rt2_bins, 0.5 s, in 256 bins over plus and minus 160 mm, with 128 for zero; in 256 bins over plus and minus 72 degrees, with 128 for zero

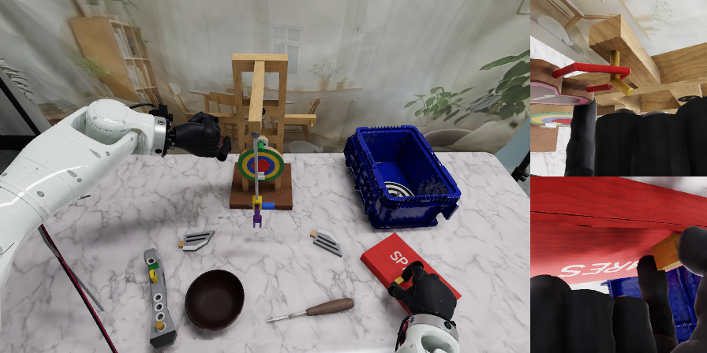R 364 -332 46, 66 40 -64, -52 86 0, 18, tips -12 -143 195, -1 -161 186, -30 -138 94, -13 -137 83, 2 -129 80. L 651 117 255, 86 -2 -50, -2 -100 0, 56, tips -50 131 192, -37 194 188, -29 139 86, -18 136 76, 1 131 70. Camera 84 -15 708, 68 0 -73, 0 -100 0

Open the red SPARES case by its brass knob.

0 130 124 144 146 138 129 255 128 128 128 128 128 128 128 128 128 128 128 128 128 128 128 128 128 128 128 128 128 221 128 128 128 128 128 128 128 128 128 128 128 128 128 128 128
